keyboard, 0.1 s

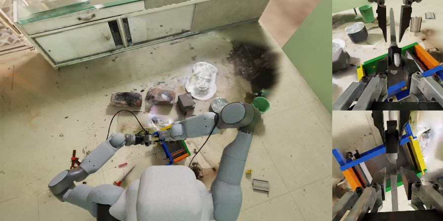R 38 1203 330, -15 98 14, -9 -15 98, 24. L -10 1211 327, 91 39 14, 9 15 -98, 19. Camera 1509, 2 91 41, 100 -2 0

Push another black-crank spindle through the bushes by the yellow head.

R> d1 r3 z2 L> x19
